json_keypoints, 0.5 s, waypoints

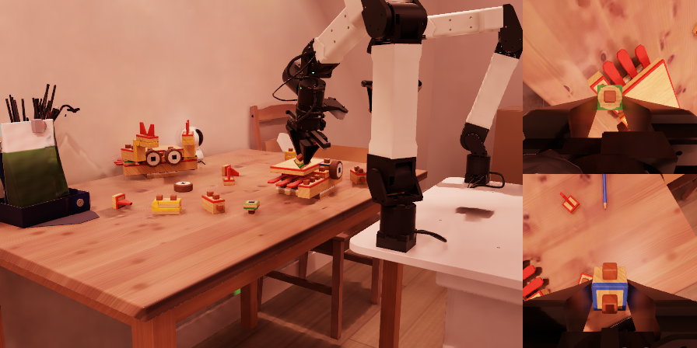R 288 -279 209, 40 -13 -91, -49 -87 -9, 31. L 308 110 121, 27 -28 -92, 81 -45 37, 31. Camera -296 1139 334, 56 -80 -21, -82 -58 0
{"right": {"points": [240.0, -263.5, 317.8, 300.5, -257.0, 211.2, 275.6, -301.3, 206.6]}, "left": {"points": [275.7, 143.7, 232.1, 328.3, 98.8, 130.8, 287.1, 121.6, 112.0]}}

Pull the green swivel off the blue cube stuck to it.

{"right": {"points": [222.9, -334.9, 301.8, 317.1, -312.8, 228.2, 295.3, -334.4, 204.2]}, "left": {"points": [265.5, 158.4, 184.9, 324.0, 156.9, 78.4, 301.7, 187.3, 72.6]}}
